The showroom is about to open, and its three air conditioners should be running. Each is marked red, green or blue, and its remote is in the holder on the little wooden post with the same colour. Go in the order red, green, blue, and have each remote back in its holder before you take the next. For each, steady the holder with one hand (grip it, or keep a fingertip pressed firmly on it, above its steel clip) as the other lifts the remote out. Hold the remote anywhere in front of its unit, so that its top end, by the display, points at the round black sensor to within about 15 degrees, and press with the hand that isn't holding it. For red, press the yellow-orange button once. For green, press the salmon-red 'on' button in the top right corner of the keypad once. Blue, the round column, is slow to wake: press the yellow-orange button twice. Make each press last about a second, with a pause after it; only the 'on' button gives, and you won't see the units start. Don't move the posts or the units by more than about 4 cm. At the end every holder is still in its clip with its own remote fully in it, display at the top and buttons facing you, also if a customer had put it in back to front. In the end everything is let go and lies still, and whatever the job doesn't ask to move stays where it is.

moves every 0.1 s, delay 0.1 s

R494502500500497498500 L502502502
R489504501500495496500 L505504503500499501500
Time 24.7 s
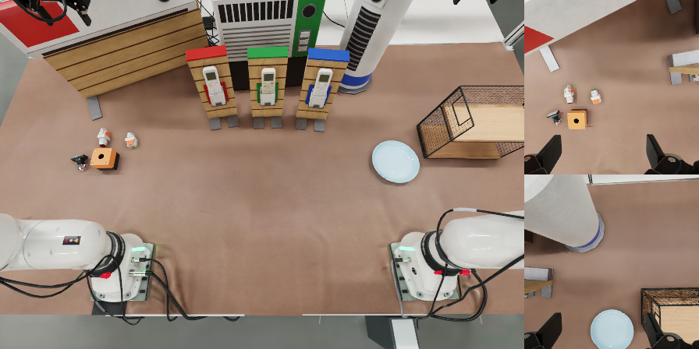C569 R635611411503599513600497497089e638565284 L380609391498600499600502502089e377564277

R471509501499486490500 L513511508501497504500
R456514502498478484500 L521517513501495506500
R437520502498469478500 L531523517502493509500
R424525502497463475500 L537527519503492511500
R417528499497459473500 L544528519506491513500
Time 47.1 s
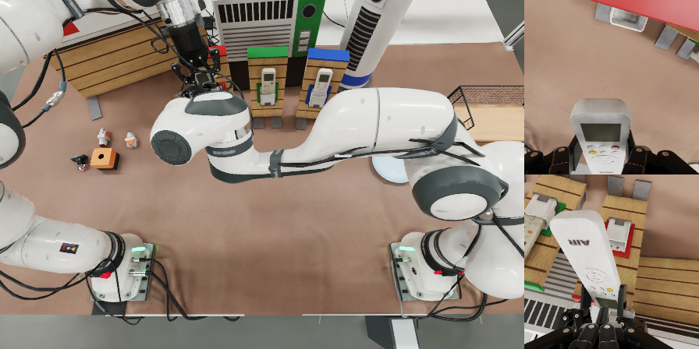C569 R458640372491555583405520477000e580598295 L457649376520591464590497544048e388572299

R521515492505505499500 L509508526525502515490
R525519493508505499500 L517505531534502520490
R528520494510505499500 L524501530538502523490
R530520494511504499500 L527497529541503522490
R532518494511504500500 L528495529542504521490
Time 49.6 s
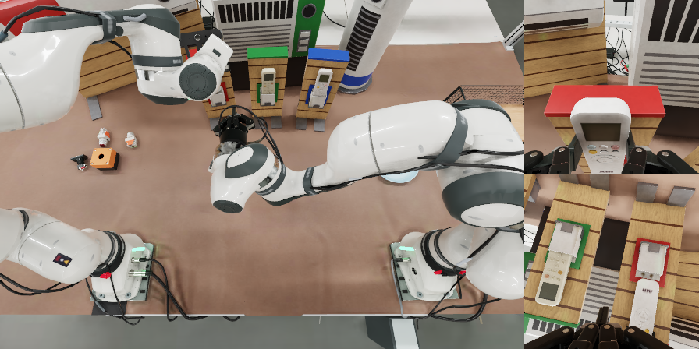C569 R479664369494531595403520488000e587588291 L455653403488563576598497518048e387565278

R499502501
R499502500
R499502500
R499502500
R499502500
R499502500
R499502500
R499502500 L500500501
R499502500
R499502500 L499500502
R499502500 L499501503
R499502500 L499502504
R499501500 L499503504
R498501501 L500505504
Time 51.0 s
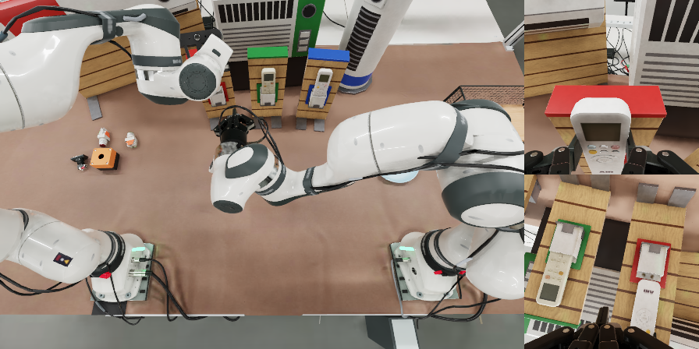C569 R479664369495531595403520488000e587588291 L454653404488563576598498518048e387565278

R498501501 L501507504
R498501501 L502509504
R498501501 L502510505
L503511505
L504512505
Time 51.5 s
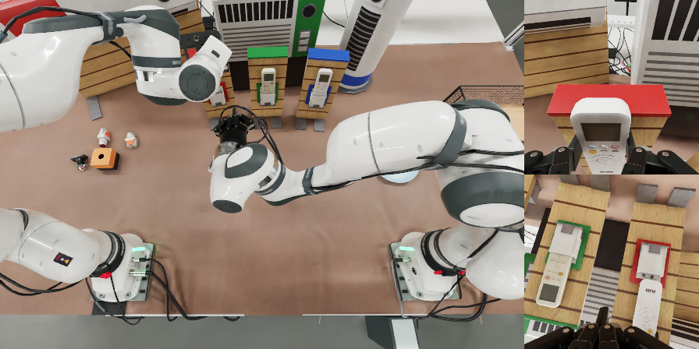C569 R479664369495531595403520488000e586589291 L453654404487563576598498518048e387565278

L504513505
L505514505
L505521505
L505527505
L505534505
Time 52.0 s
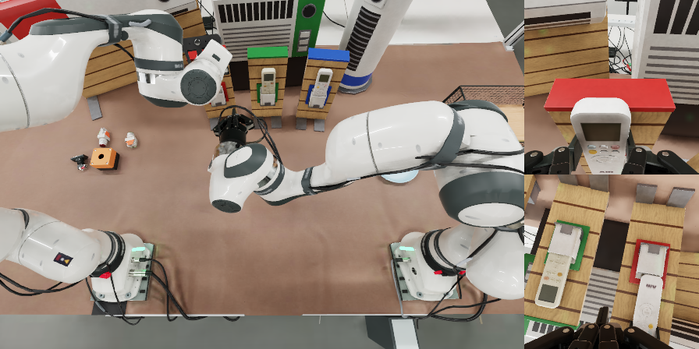C569 R478664369495531595403520488000e586589291 L453656404487563577598498518048e388565280

L504542504
L504541505
L503538505
L503528505
L503521505
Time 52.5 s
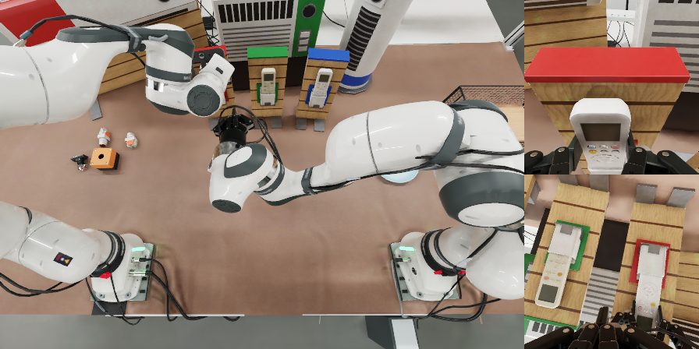C569 R478664369495531595403520488000e586589291 L454668404488563577598498518048e390567285

L503513505
L503509505
L502507505
L502506505
L502506505
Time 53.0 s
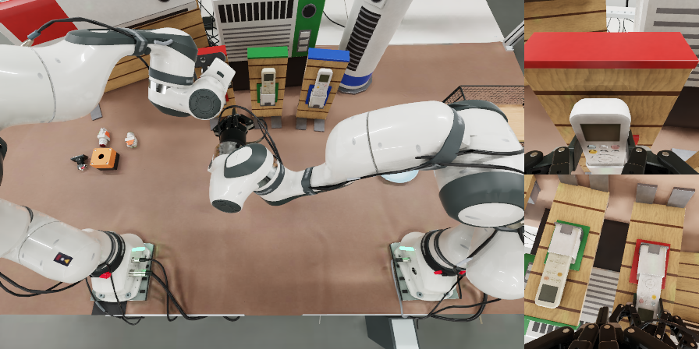C569 R478664369495531595403520488000e586589291 L454671404488563576598498518048e390567287

L502504505
L502502504
L502502503
L502502501
L502501500
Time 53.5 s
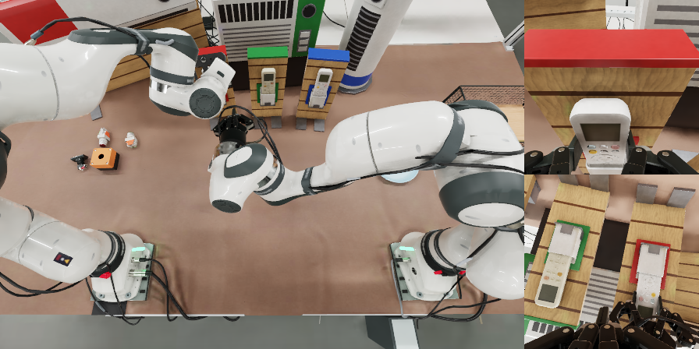C569 R478664369495531595403520488000e586589291 L454671405488563576598498518048e391568288

L502501500
L502501500
L502501500
L502501500
L502501500
L502501500
L502501500
L502501500
hold
R501500500500500500540 L502501500500501500540
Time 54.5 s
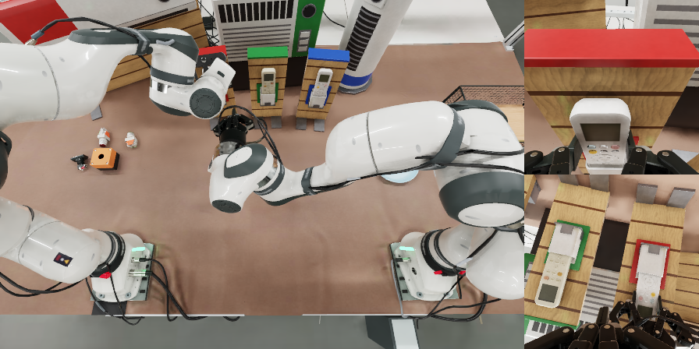C569 R478664369495531595403520488000e586589291 L454671405488563576598498518048e391568288

R501499500500500500540 L502501500500501500540
R501500500500500500540 L502499498500501500540
R501500500500500500540 L501498497500500500535
R501500500500500500540 L501489489500500500522
R501500500500500500540 L500480481501500500510
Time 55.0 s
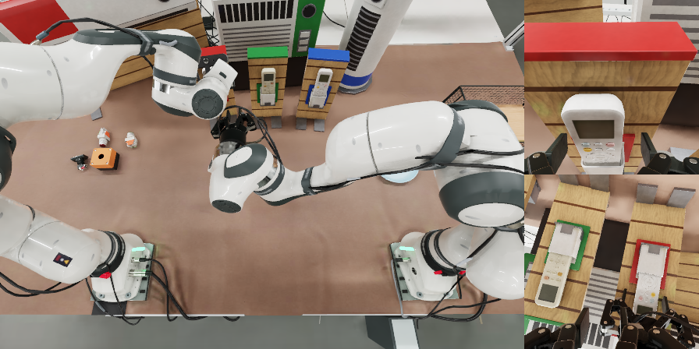C569 R479664369495531595403520488043e586589291 L455673405488564576599498517084e392568288

R505504503502501501540 L507472472
R509508506503502502527 L513467464500500501500
R518519514506503505515 L528468464499501502500
R525529522510503508500 L539471467498503504500
R535540532514503510500 L555476475497505504500
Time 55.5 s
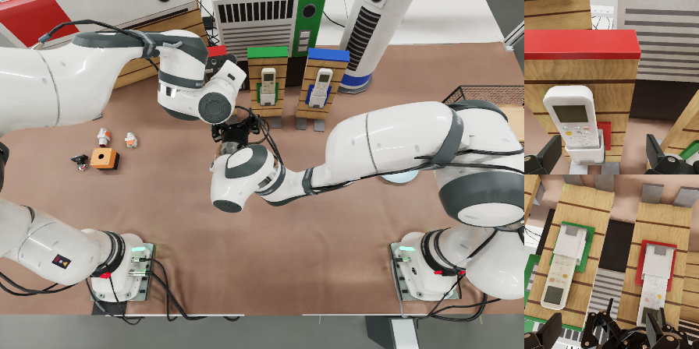C569 R483667371498528596402519492088e586590292 L467666397492563577599496513089e393568286

R541548537517502512500 L567481482497505505500
R544551538517501513500 L572486489497505504500
R543549536517499513500 L574490494497505503500
R536541530514498511500 L563493497496504502500
R530533525512497510500 L551492499497504502500
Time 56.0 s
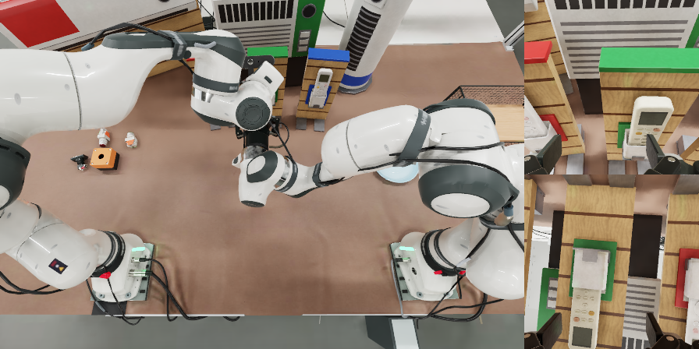C569 R500684385500509600400507499088e583595296 L495660393498562578600498505089e401571290

R519522517509496508500 L532491499497502502500
R511513511507496507500 L518490498497501502500
R504507506504496505500 L505490497498500502500
R500503503503496504500 L498490496498500502500
R499502502502496503500 L494491495498499503500
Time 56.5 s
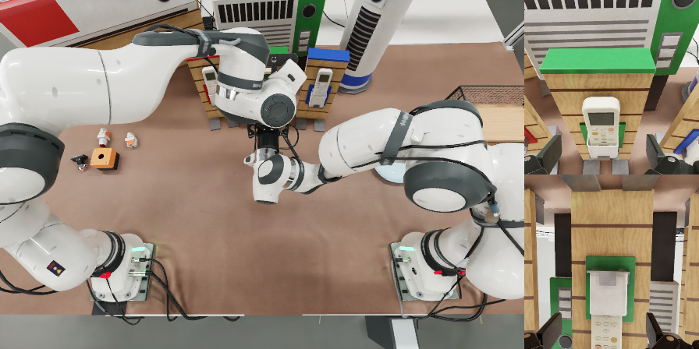C569 R505689389499503600400502499088e582598299 L505660394500563578600497502089e407576295

R499502502502497502500 L493492494498499503500
R499502502502497502500 L493492494498500503500
R499502502502497502500 L493493493497500503500
R500503502502497502500 L493493494498500502500
R500503502 L493493495
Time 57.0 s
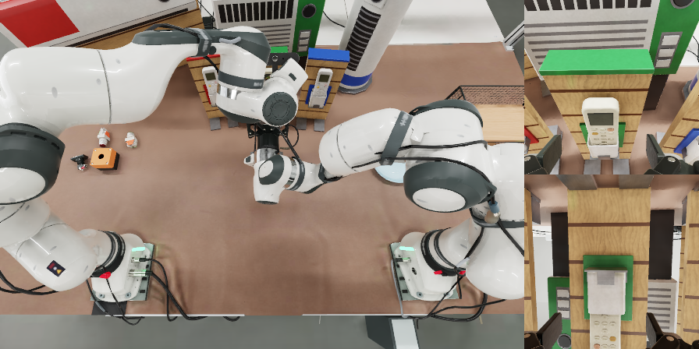C569 R505689389497501600400500497088e582598299 L505659394499564577600499502089e407576295

R500502501 L493494497
L493496498
L494499498
L495502498
L497503497
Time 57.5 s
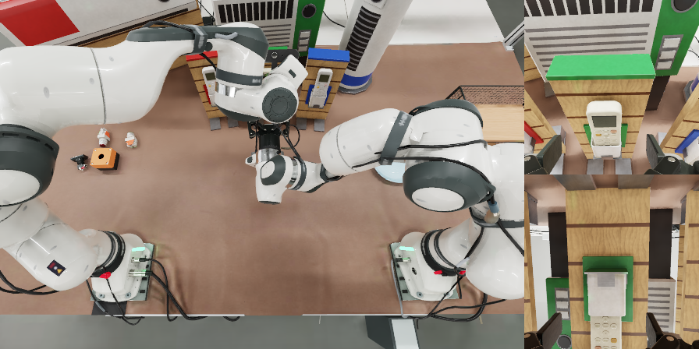C569 R505690389496500600400500496088e582598299 L504657393499564577600499502089e406575294

L499503498
hold
hold
hold
hold
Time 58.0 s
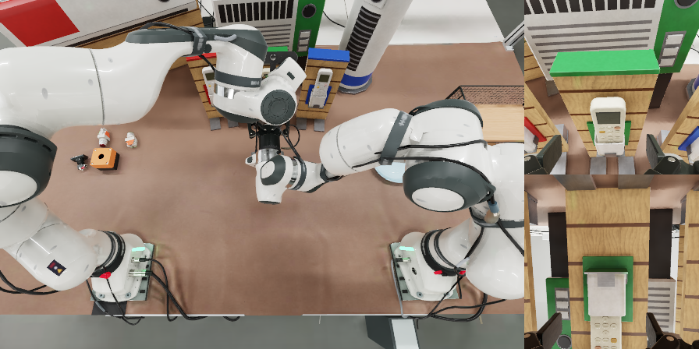C569 R505690389496500600400500496088e582598299 L503657393498564577600500502089e405575294

hold
hold
hold
hold
hold
R499500505500500500495 L500503505500499500487
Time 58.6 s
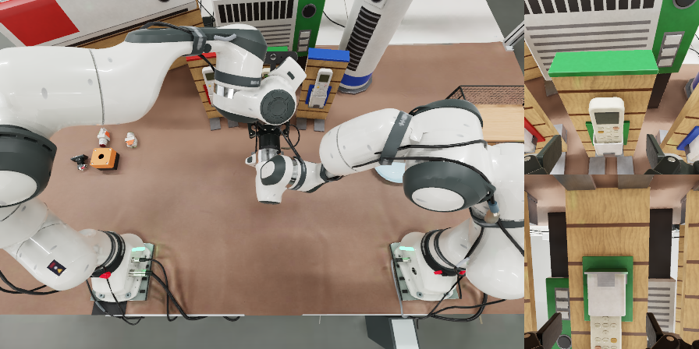C569 R505689390496500600400500496088e582598299 L504657393499564577600499502089e405575294

R500501510500499500495 L500506509500499500487
R500501522500499500495 L499513518500498500488
R502502533 L500520526
R502503538 L503525530
R502504538 L506526532
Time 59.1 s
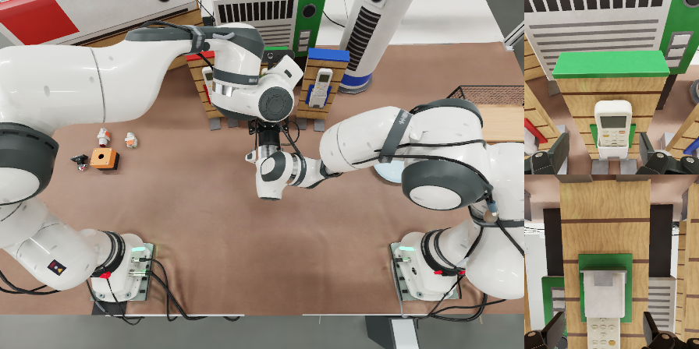C569 R505688395495499600400500495083e582599300 L501660396497565576600500504076e406576296

R500505532 L510522530
R499505526 L511518528
R498504519 L512512523
R498504514 L511508519503501500500
R499503510 L511505515503501500500
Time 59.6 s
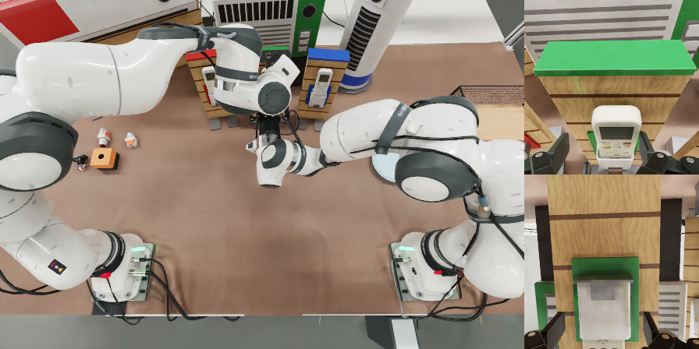C569 R505689404496499600400498496083e582602303 L500667402497566575600499505076e407579300

R499503507 L510502513503501500500
R500502506 L509501512503501500500
R500502505 L509501511503501500500
R500502505 L509502511503501500500
R500502505 L508502510503501500500
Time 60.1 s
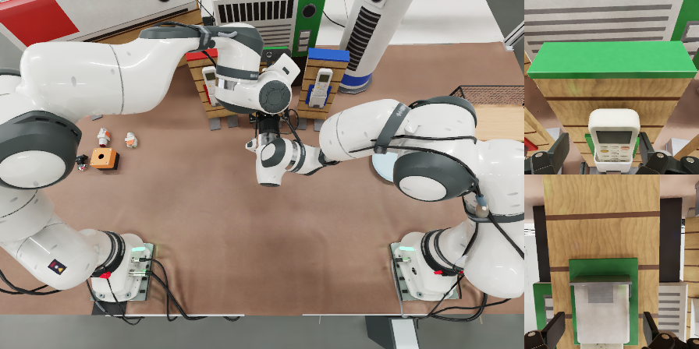C569 R505689404495499600400498495083e582602304 L501667403497566575600499505076e408580301

R501502505 L508503509
R501501504 L506503506
R500501502 L504502503
L503500500
L501498499
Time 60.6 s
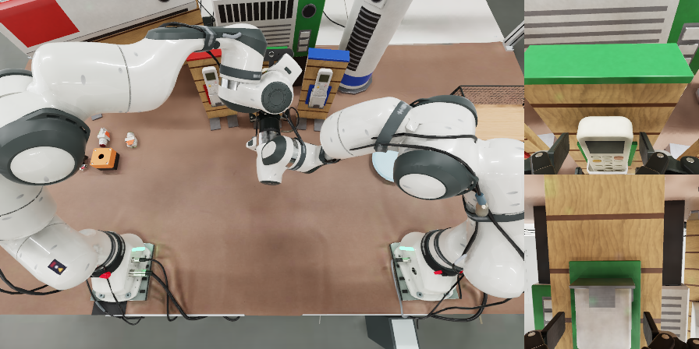C569 R505690406495500600400500495083e582602305 L503668406498565576600499504076e409582303

L500497498
L498497498
L497498499
L497499499
L497498499
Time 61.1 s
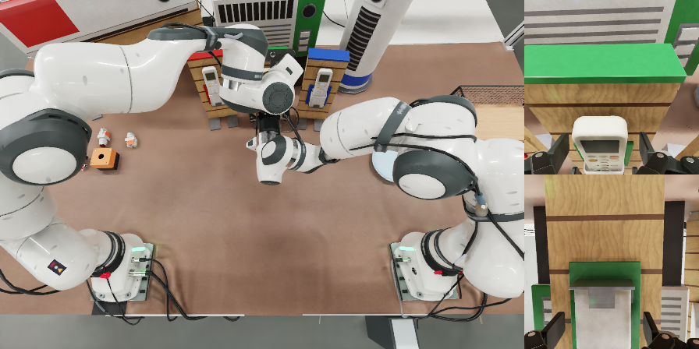C569 R505690406495501600400500495083e582602305 L504668406498564577600499504076e410582303

L497498499
L497498498
L497498498
L497499498
L497499498
L497500498
L497501498
R501499500500499500460 L497501498500500501460
R501499500500499500460 L498501498500500501460
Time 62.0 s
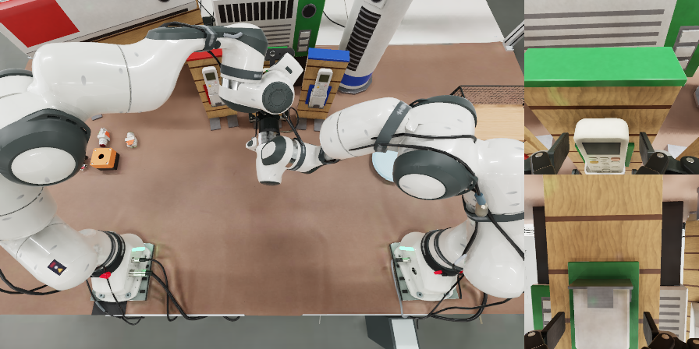C569 R505690406495501600400500495083e582602305 L503667406498564577600499504076e410582303

R501499500500499500460 L499501499500500500460
R502500500500500500460 L500500499500500500460
R501500500499500500460 L500500500500500500460
R501500500499500500460 L500500500500500500460
R501500500499500500460 L500500500500500500460
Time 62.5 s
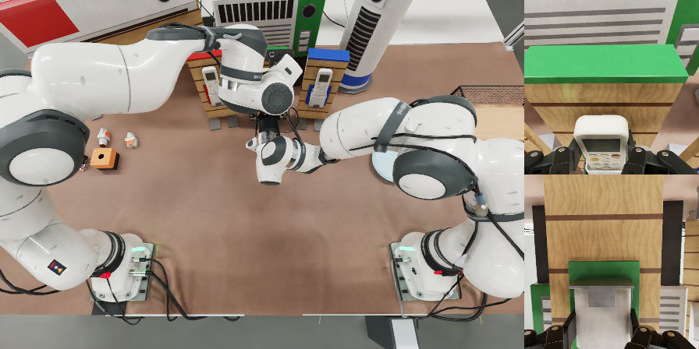C569 R505690406495500600400500495056e582602305 L503668406498564577600499504047e409581303

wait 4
L500498500
L500496500
L500488500
L500480500
L500465500
L500454500
L501451499
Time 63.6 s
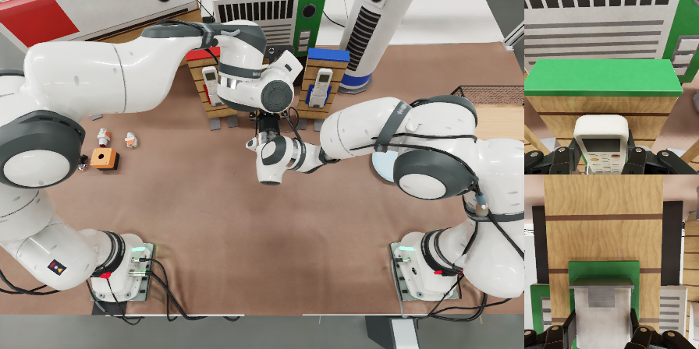C569 R505690406495501600400500495056e582602305 L503662406498563578600498504047e408580301

L502451499497501501490
L503462497497501501490
L504473495496501501490
L504487496496501501490
L504496497495501501490
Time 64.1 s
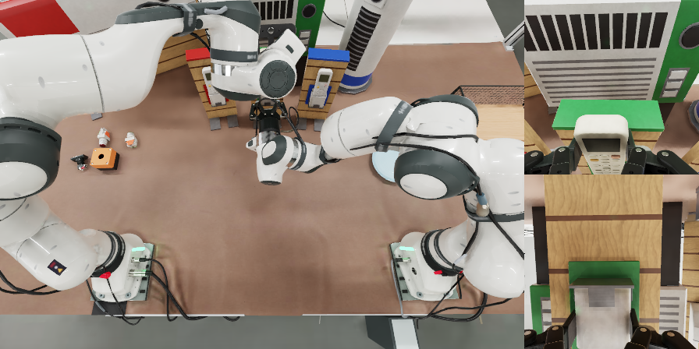C569 R505690406494501600400500494055e583602305 L502646405497561579600498505047e406576296

L504500499495501501490
L504502500495501501490
L505501500495502501490
L505501500495502501490
L505500501496502501490
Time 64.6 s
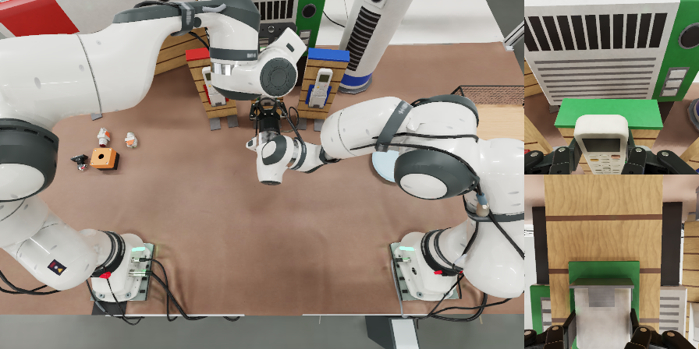C569 R505690406494501600400500494055e583602305 L502646404497563578600499505047e405576296

L504500503
L503501503
L503503503
L503504502
L502503501
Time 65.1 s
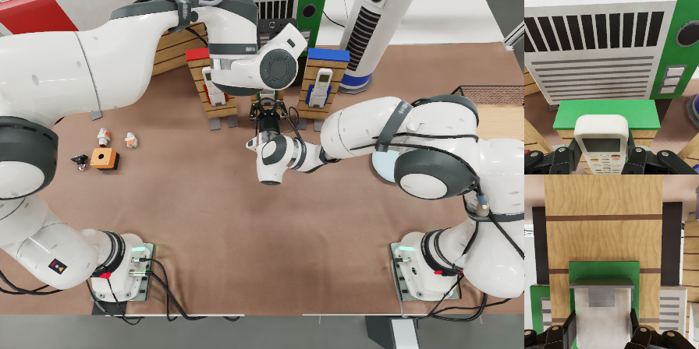C569 R505690406494501600400500494055e583602305 L503646404498565576600499503047e405576297

hold
hold
L500498499
L499498499
L499498499
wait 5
R500500500501500500514 L499499498
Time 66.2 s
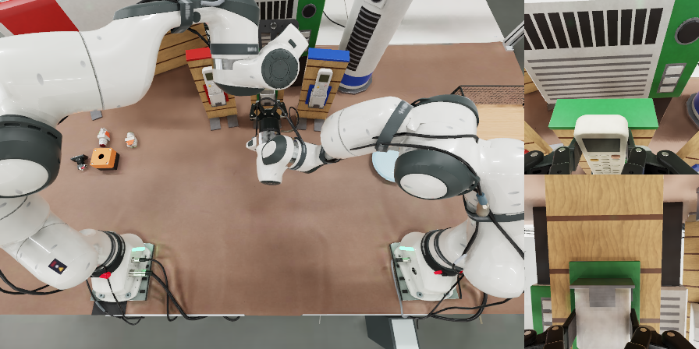C569 R505690406495501600400500495055e583602305 L503646405498565576600499503047e406577297

R500500499501500500514 L499498497
R501500497501500500514 L499498495
R501500494501500500512 L499497492
R500498484 L497496488500499501490
R500495473500500500500 L494494485498499503490
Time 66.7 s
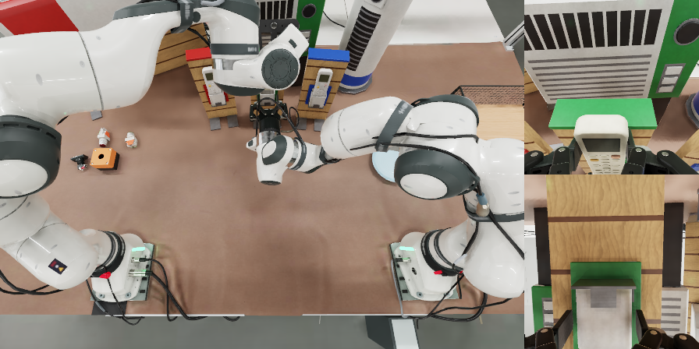C569 R505690405495502600400500495069e583601304 L504646404498565576600499503047e406576297

R497485457498500501500 L485491479492499508490
R495475444497500501500 L477488476486500513490
R492457434494501502500 L466487471477501519490
R491444430491502504500 L460486469470502523490
R489433429488503506500 L459494465464503523490
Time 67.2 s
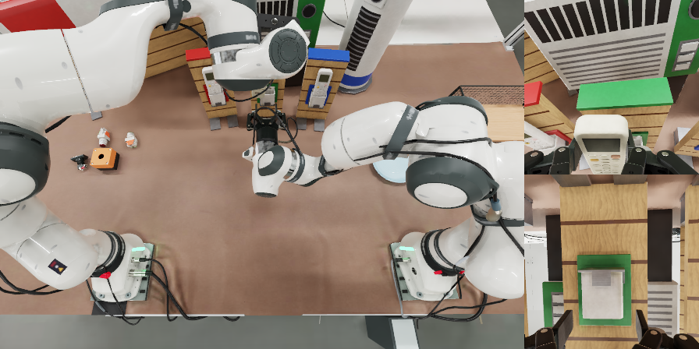C569 R503684388499509600400498499070e585594297 L494642393483577561598519502047e405575295

R487428429487503508500 L462502463460504521490
R484427431485504511500 L469514459456504517490
R482430433483504513500 L476524457454504513490
R478433435481504516500 L486529452453503509490
R474435437479505519500 L493529448452503506490
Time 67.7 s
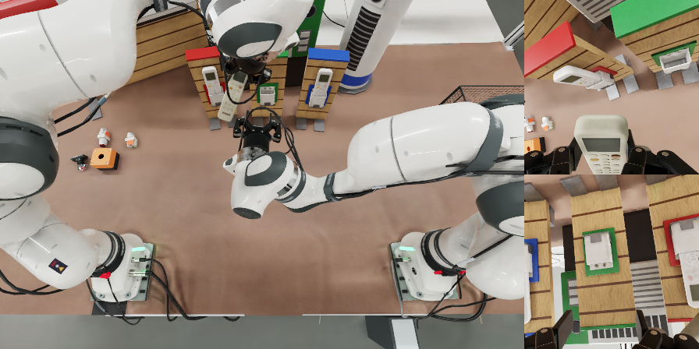C569 R497659361504531595402485509070e595579285 L478642374463592514590539480047e408579299

R472439442478506521500 L502523444454502503490
R471444445478506522500 L509517441456501501490
R473455455480505520500 L514509447463500499490
R476464464482504518500 L517504453469500499490
R482476477486503513500 L516501467478499498490
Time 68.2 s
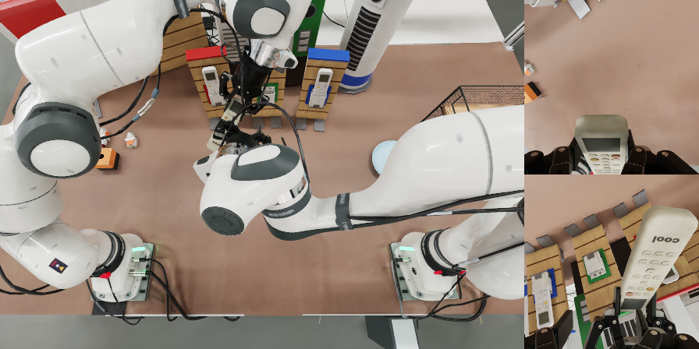C569 R488639339500557582409466524070e603573278 L479647350459585466587525458047e415589309

R486485486490502510500 L514500478485499499490
R491492495495502506500 L510501490492498499490
R494496500497501504500 L507502497497498500490
R496497503 L505503501
R496498503 L503504502
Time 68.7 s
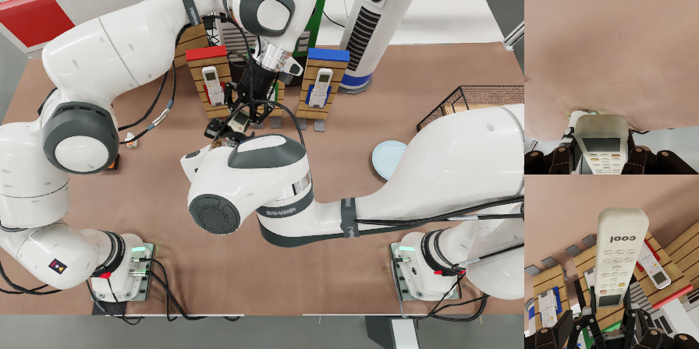C569 R486636335497564577412462529070e604572277 L481646344460581456587518454047e418594312

R496497503 L503504503
R496497502 L502505503
R496497502 L502505503
R497498502 L502504502
R498500501 L501503501
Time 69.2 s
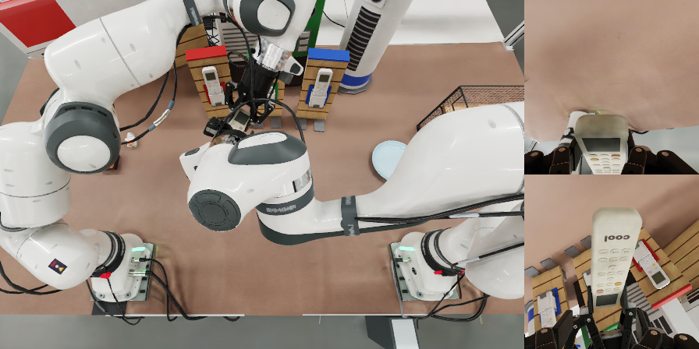C569 R485635335497564577413461529070e605572277 L482647344461580455587517454047e418595312

R498501500
R499502500
R499502500 L500498499
R499502500
R499502500
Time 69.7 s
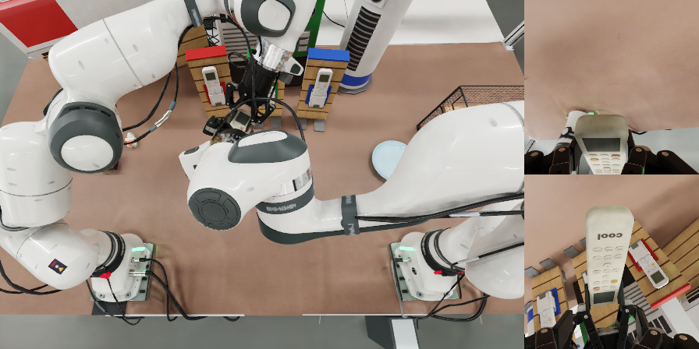C569 R485635336496564577413460529070e605572277 L482648344461580455588518456047e419596313

R499502500
R499502500
R499502500
hold
hold
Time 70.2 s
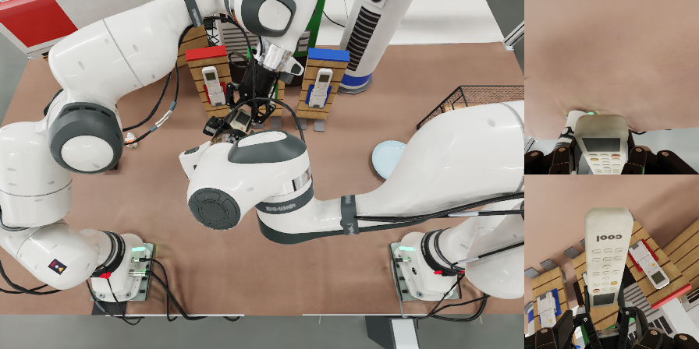C569 R485635336497564577413460529070e604572277 L482647344461580455588518456047e419596312

hold
hold
hold
R500500501501500500460
R500501502501500500460
R501503504501500500460
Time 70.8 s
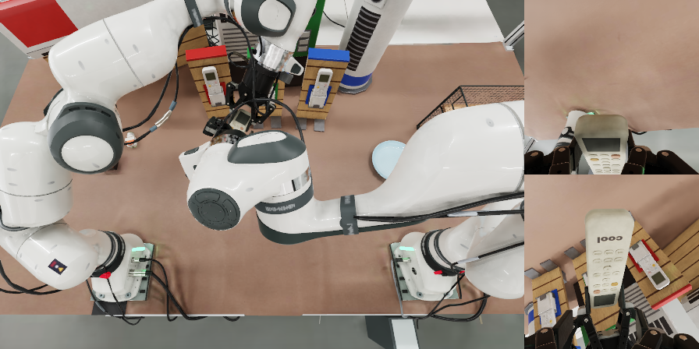C569 R485635335497564577413460530062e604572278 L482647344461580455588518456047e419596312

R502506506501500499460
R503508509501500499460
R504509512501500500471
R505509515501499500480
R507509517502499500495
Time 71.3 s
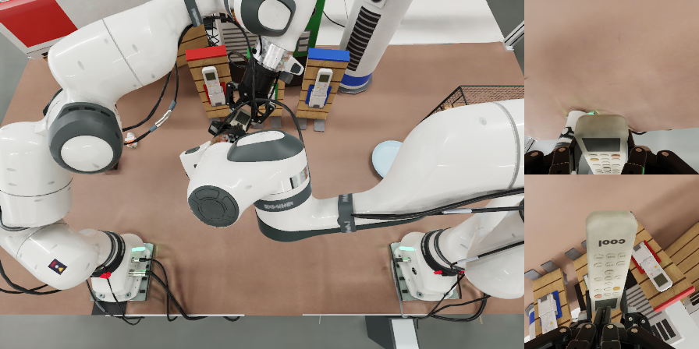C569 R485638337497565576413461530000e604573278 L482647344461581455588518456047e419596312

R507508515
R507508513
R506507509
R505507507
R504506506
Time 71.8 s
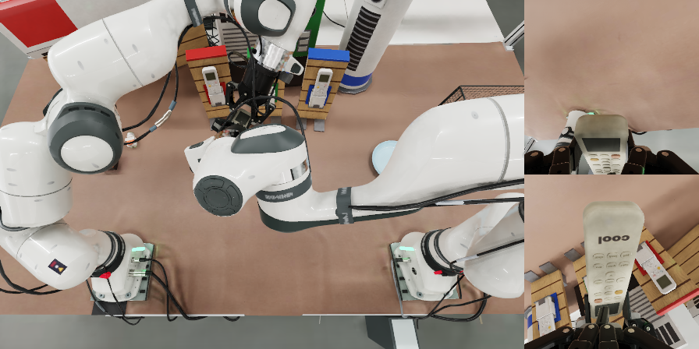C569 R486641340497565576413461531000e604573279 L482647344461580455588519456047e419596312

R503505506
R503503506
R504502506
R504500506
R504500506
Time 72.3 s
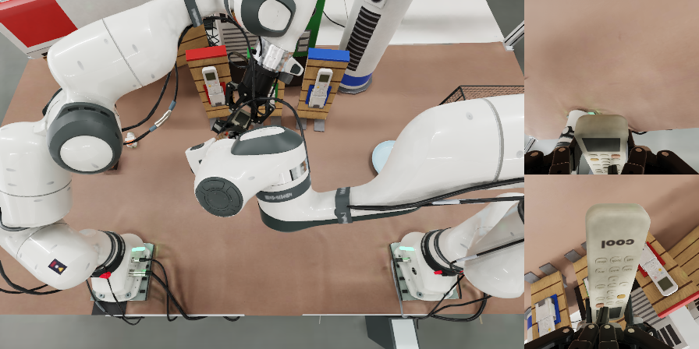C569 R486642341497565576413461530000e603573280 L482647344460580455588519456047e419596312

R504500504
R504499502
R503498500
R503497499
R503496499
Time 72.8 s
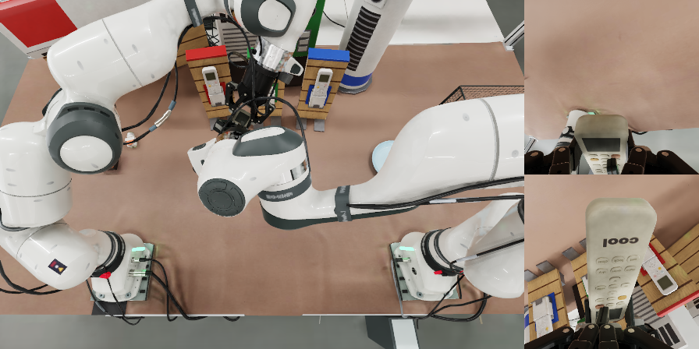C569 R486643342497564577413461529000e604573280 L482647344460580455588519456047e419596312

R503496499
R503496499
R502497499
R502499499
hold
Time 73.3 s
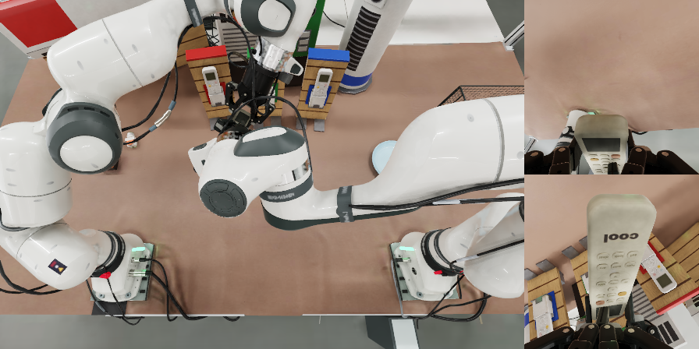C569 R487642342497563577413460529000e604572279 L482647344460580455588519456047e419596312

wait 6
R499501500
R499502500
R498503500
R498504500
R498505500
R497507501
R497509501
R496510501
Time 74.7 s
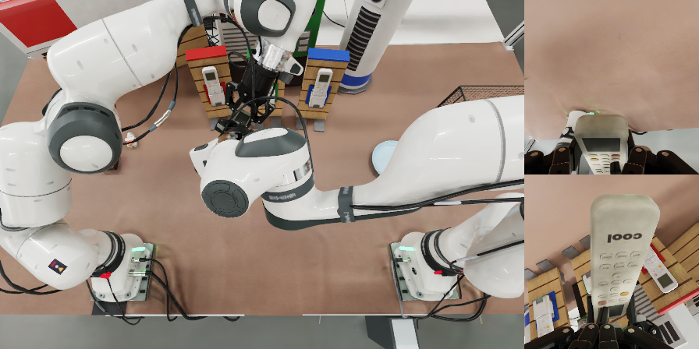C569 R487643342497563577413460529000e605572279 L482647344461580455588519456047e419596312

R496511502
R495509502
R495508502
R495507502
R495507502
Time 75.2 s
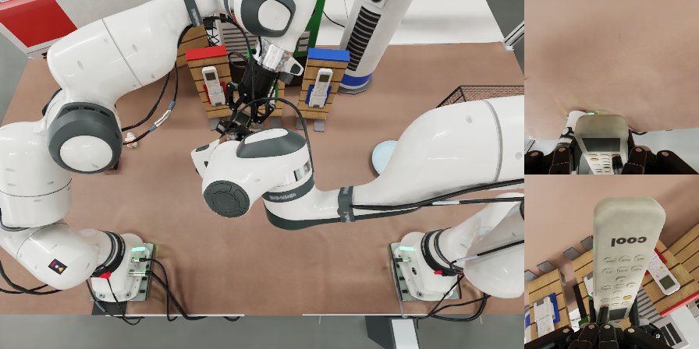C569 R487644342497564577413460529000e605572279 L482647344461580455588518456047e419596312

R495506502
R495505501
R496500500
R496495499
R496489496
R496483493
R496478490
R497475487
